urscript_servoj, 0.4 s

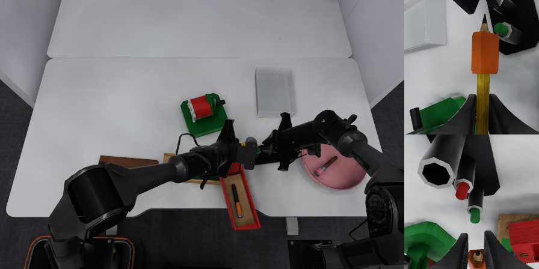R joints 4 96 -50 37 44 73, 303 -194 106, 14 45 -88, -99 13 -8, 14. L joints -55 118 -74 43 18 8, 311 -97 101, 51 -39 -77, -81 9 -58, 10. Camera -4 -4 876, 41 0 -91, 0 -100 0
servoj([0.0744, 1.6754, -0.8725, 0.6517, 0.7727, 1.2762]) # right
rq_move(220) # right
servoj([-0.9589, 2.0570, -1.2918, 0.7580, 0.3185, 0.1333]) # left
rq_move(231) # left

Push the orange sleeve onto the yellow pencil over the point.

servoj([0.1492, 1.6825, -0.8819, 0.6507, 0.7345, 1.3409]) # right
rq_move(221) # right
servoj([-0.9675, 2.0614, -1.3022, 0.7587, 0.3332, 0.1296]) # left
rq_move(255) # left
